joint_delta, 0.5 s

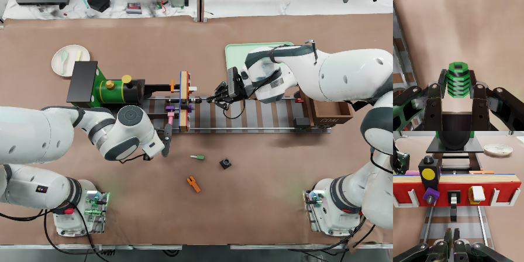R joints 58 17 -16 -130 109 139 -141, 387 -31 146, 2 82 -58, 100 -1 3, 4. L joints -12 -8 -52 -163 -14 158 45, 184 215 86, 1 0 -100, -100 8 -1, 31. Camera -92 21 1039, 35 1 -94, 0 -100 -1

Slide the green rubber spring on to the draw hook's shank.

R510526504532501496527499 L465350604581434284599469
